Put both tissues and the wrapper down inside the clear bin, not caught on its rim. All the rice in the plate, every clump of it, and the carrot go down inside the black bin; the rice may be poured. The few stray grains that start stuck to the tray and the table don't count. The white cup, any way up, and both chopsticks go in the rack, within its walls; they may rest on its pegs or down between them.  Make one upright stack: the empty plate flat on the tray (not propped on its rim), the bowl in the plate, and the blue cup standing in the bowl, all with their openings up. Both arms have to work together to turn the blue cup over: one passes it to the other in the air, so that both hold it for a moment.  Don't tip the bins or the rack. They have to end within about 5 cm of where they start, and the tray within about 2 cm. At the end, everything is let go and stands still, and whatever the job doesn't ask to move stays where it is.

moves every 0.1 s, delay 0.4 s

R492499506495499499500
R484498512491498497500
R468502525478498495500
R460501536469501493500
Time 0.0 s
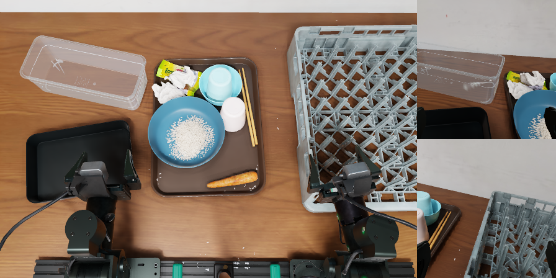C570 R564675308485507599597485516092 L445677308498511599600494502092

R455503546463503490500
R456504550462506490500
R451501552463505492495
R444497553464504494495
R439499554464502495500
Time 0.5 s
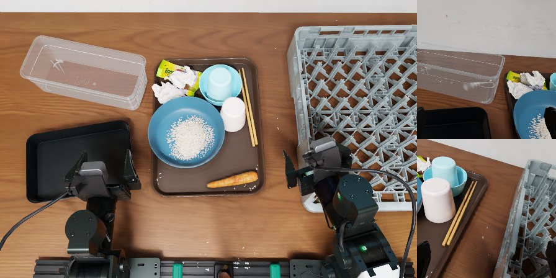C570 R546686318480557580593486534092 L445677308498511599600494502092

R436502554464501496500
R441504547468501499500
R447506539472500501500
R460504527485501504500
R468505521497500506500
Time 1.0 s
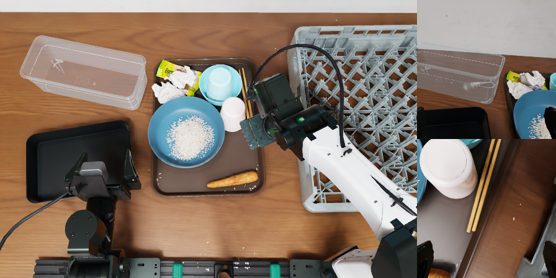C570 R527692337498597526591491540088 L445677308498511599600494502092

R480503509501500505500
R486502504501500503500
R494500503
R498497504
R498497504
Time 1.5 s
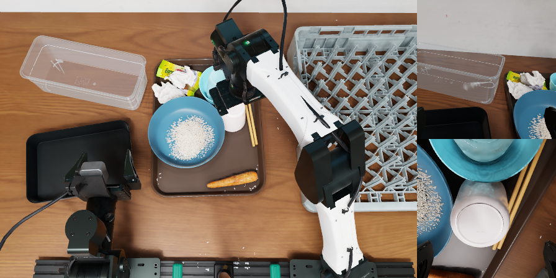C570 R516695345498600507592499540088 L445677308498511599600494502092

R497497505
R496497504
R495497504
R495497504
R496497504
R497499503
R498502501
R499502500
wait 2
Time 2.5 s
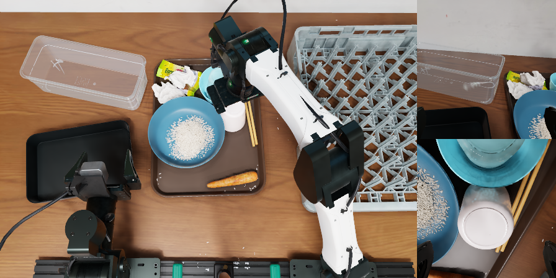C570 R515694346497600508592500540088 L445677308498511599600494502092

hold
R500506500501501500500
R500513500
R501525498
R503534495
R504534494
R505533493498500498500
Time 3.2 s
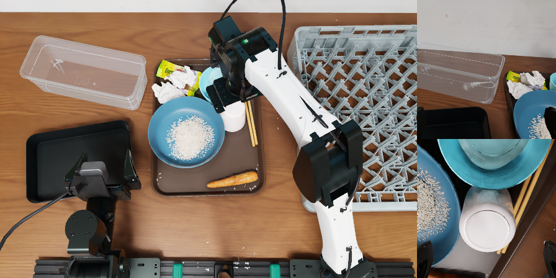C570 R514696347496599509592500540088 L445677308498511599600494502092

R505526493498500498500
R505521493498500497500
R505511495
R504504497499501499500
R504502498
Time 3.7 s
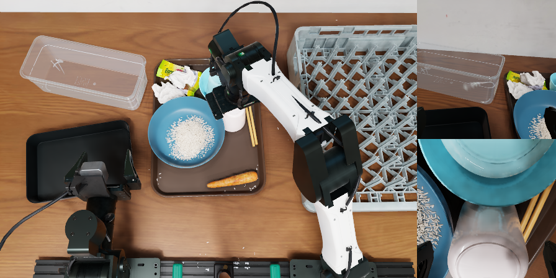C570 R514707347495599509592500540088 L445677308498511599600494502092

R504503497
R503502497
R502502497
R502502497
R503502497
R503502497
R503503497
R502501498
hold
R500498501
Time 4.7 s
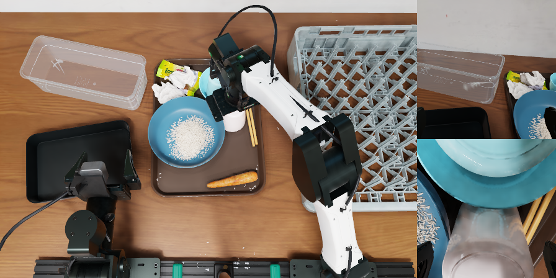C570 R515709346496600508592500540088 L445677308498511599600494502092

R499497502
R499497501
R499497501
R500497501
R500497501
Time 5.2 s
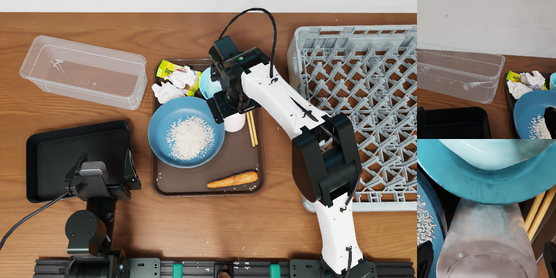C570 R515710346496600508592500540088 L445677308498511599600494502092

R500497501
R499497501
R499497501501500500460
R500497501501500500460
R500497501501500500460
R500497501501500500460
R499497501501500500460
R502483502502500501490
R506469503504500502490
R509445502505500503490
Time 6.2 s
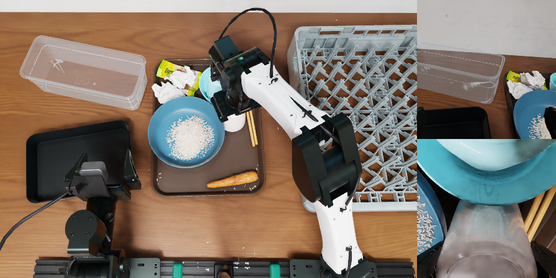C570 R515710346497600508592500540066 L445677308498511599600494502092

R512426502507500503490
R514421503509500505490 L509501500496504504500
R514424502510499505490 L518503499493508507500
R523447493505506503490 L536506498485516515490
R531467487501514501490 L548500497483521521490
R543483481499524500490 L556498498481525526488
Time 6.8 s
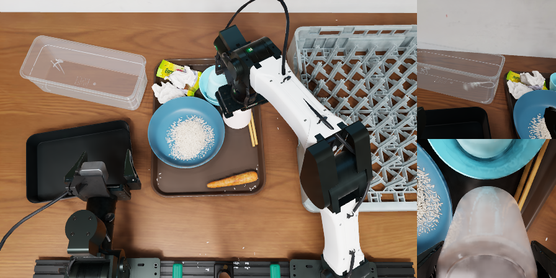C570 R519691344495599511592500538066 L445678308499512599600494502092

R553493476498532500490 L556501499480525528492
R564497469497536500490 L557503500479526528489
R570497467498538500490 L559502501480527527492
R573498461497538500490 L562502501480529525488
R573499458496538499490 L565502501479530524492
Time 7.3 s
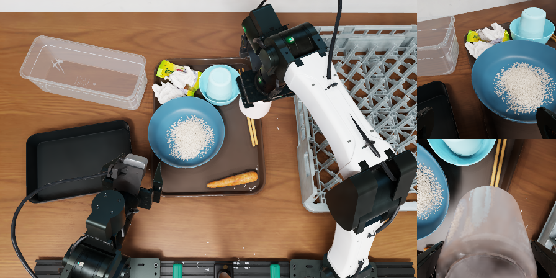C570 R532675338495599516598502520066 L467688305524549584593513466076

R572500458495537499490 L568503501478531522489
R571501458494537499490 L572503501478532520492
R566504462494536500490 L573505500477533518488
R561506464495535500490 L573507498475533518492
R545513475496527500490 L564507498477531515491
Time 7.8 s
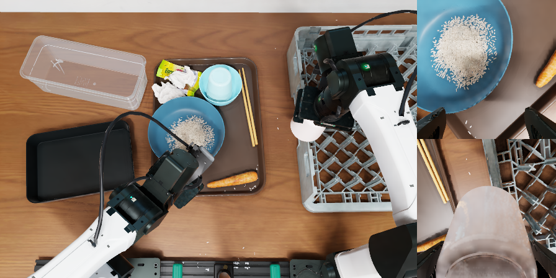C570 R562672322502599514595503470066 L490696303519588544563524426057

R532518484497520500490 L557507499480528511494
R518522491497510500490 L543505501489518503500
R511522494498503499490 L537505504496510496500
R506518495 L522502501499505495500
R504513495 L514501499499503496500
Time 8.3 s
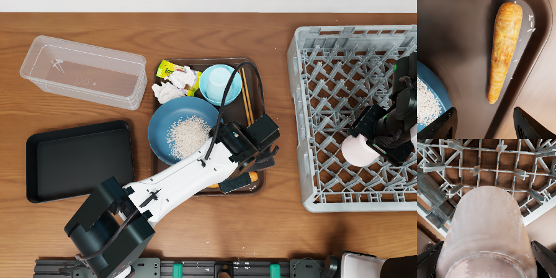C570 R585674310506599509573502432066 L513702302496600503526504404041

R502508498497499500490 L508498501500502497500
R500505500497499500490 L504496502500502498500
R500504500497499500490 L503497502
R500505500497499500490 L504497502500502498500
R501504500497499500490 L504497501500502498500
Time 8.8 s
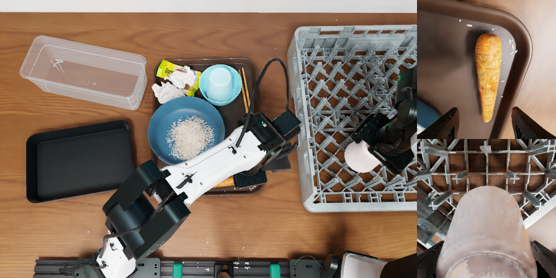C570 R587680309506599509571502429066 L519705302496600500520500402041

R501504500497499500490 L505497501500502498500
R501504500497499500490 L505497501500502498500
R501504500497499500490 L505496501500502498500
R501504500497499500490 L505497501
R501504500 L505497501
R501502501 L504497501
L503497501
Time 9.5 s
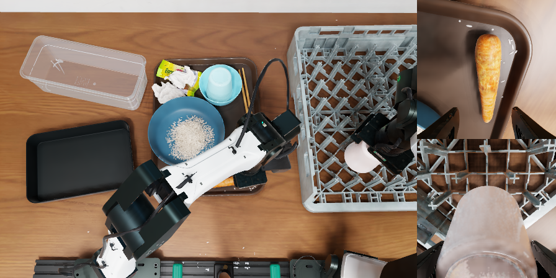C570 R587680309506599509571502429066 L519705302496600499519500402041

L502498501
L501499501
R500498501
R500499501
hold
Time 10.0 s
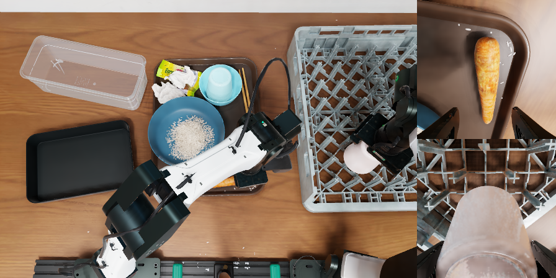C570 R587681309506600507571500430066 L520704302497600499518500402041

hold
R500505500 L501509497499500501500
R500511500 L502519494
R500524499499500500490 L502529493
R500536497497500501490 L498539489497500504500
R499547493495500501490 L494544486496500505500
R499552492495500501490 L493543487496499505500
R499550491495500501490 L491537488496499505500
R499546490495500501490 L491533490496499505500
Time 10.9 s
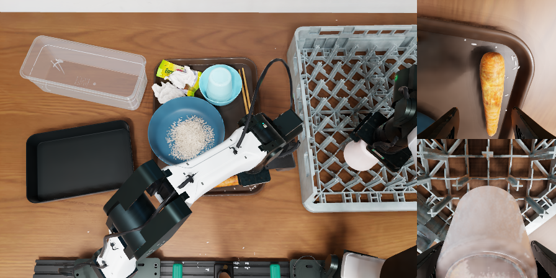C570 R588686311507599509571502430066 L523710303501600502517502401041

R498534490496500501490 L491526490497499504500
R498526489496500501490 L491521490497499504500
R498513493498500501490 L491512494498498503500
R498506495500500500490 L492506498499498502500
R498504495 L492506497
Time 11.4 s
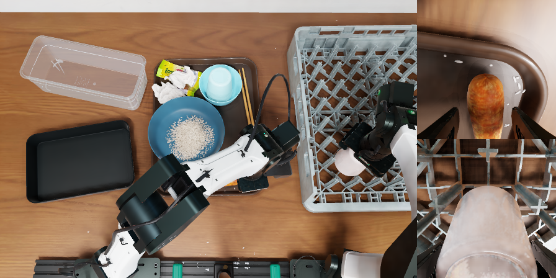C570 R588702311507600507572500430066 L523720303500600501516501401041

R498504495 L493506497
R499504495 L493506496
R499504495 L493506496
R499504495 L493506496
R499504495 L493506496
R499502496 L493506496
L495504498
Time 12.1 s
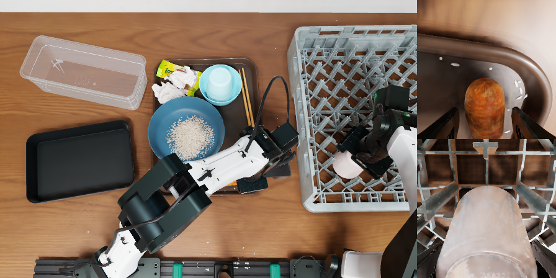C570 R588703311507600507572500430066 L523720303500600501516501401041

L497502499
hold
hold
hold
hold
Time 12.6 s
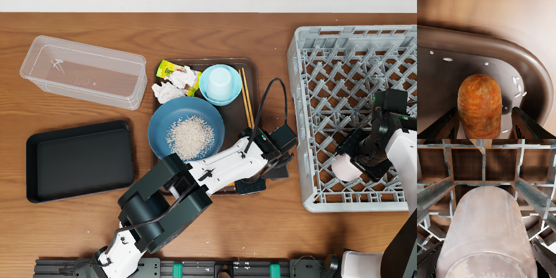C570 R587704310507600507572500430066 L521721302498600499517500401041

R500500500500500500515 L500500501500500500460
R500500500500500500515 L500500501500500500460
R500500500500500501513 L500500500500500500474
L500500500500500500473
L500500500500500500473
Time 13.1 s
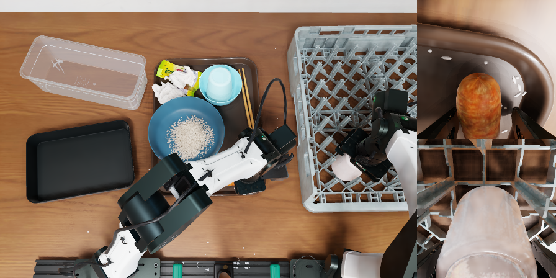C570 R587704310507600507572500430073 L521721302498600499517500402027

hold
R500489502501500500500 L502486502
R500478504 L504473504501500498490
R498462508 L507451507502500497490
R497449515505500499500 L512431511504501495490
R493452519504500499500 L507427515505500493490
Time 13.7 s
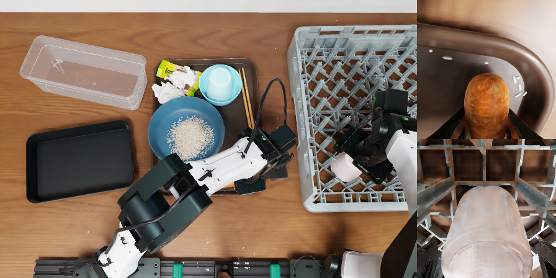C570 R587704310507600507572500430079 L521721301498600499518500402027

R487461519502500500500 L501433518506499491490
R481471520 L481455513504489495490
R478479521 L468472507501480498490
R477486520 L451484506501474498490
R478490519 L438492507502471498490
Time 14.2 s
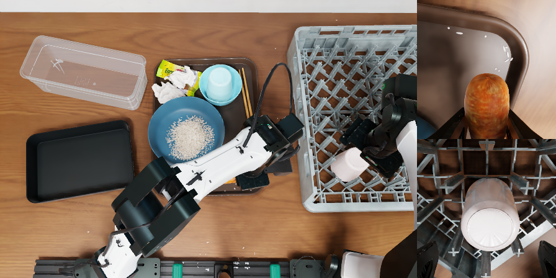C570 R585688311506600507572500431079 L519704302496600498519499402027

R483494515499503499500 L429495509502470497490
R487496512499503499500 L427494510503471497490
R495498507499503499500 L425496508502473498490
R500499505 L426497508502476498490
R502500504 L426498508502476498490
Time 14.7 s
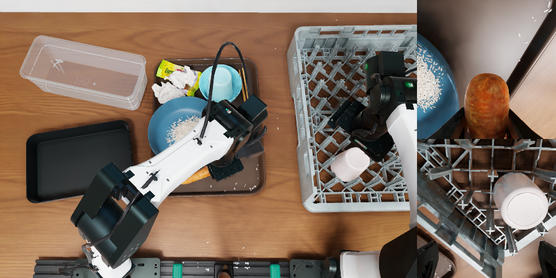C570 R576682317506600507573501432079 L494700306497600498553500415027

R502499504 L427498508503477499490
R502500504 L427499508502478499490
R501499504 L426501507502478499490
R501499504 L424500512503478499490
R502499504 L424498516503479500490
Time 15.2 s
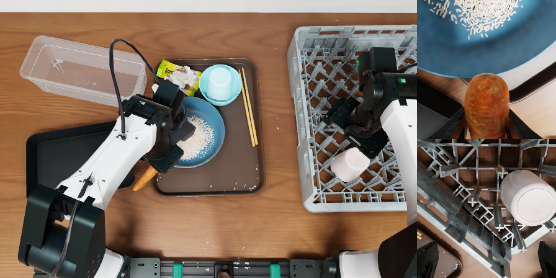C570 R575681318506600507572501431079 L464701309498600497581500441027

R501500504 L424499516503479500490
R501500502 L423499519503479500490
L424499517503478501490
L425499515502476501490
L438505514502477501490
